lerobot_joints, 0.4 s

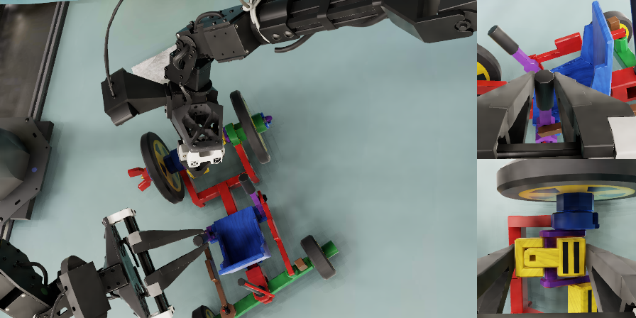R joints -9 29 -6 33 54 -50, 1 68 84, -38 32 -87, 88 43 -22, 50. L joints -43 23 31 -83 -70 56, -134 35 112, 50 -83 -24, -84 -41 -34, 13. Camera -244 -205 707, 34 29 -89, 10 -96 -27
{"right_j1.pos": -9.5, "right_j2.pos": 29.3, "right_j3.pos": -5.7, "right_j4.pos": 32.7, "right_j5.pos": 54.3, "right_j6.pos": -50.2, "right_grip.pos": 75, "left_j1.pos": -42.9, "left_j2.pos": 22.8, "left_j3.pos": 30.9, "left_j4.pos": -83.3, "left_j5.pos": -70.0, "left_j6.pos": 56.2, "left_grip.pos": 19}

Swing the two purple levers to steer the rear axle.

{"right_j1.pos": -9.2, "right_j2.pos": 29.2, "right_j3.pos": -5.4, "right_j4.pos": 32.9, "right_j5.pos": 54.0, "right_j6.pos": -50.2, "right_grip.pos": 58, "left_j1.pos": -43.8, "left_j2.pos": 26.4, "left_j3.pos": 26.2, "left_j4.pos": -85.5, "left_j5.pos": -72.1, "left_j6.pos": 64.2, "left_grip.pos": 1}
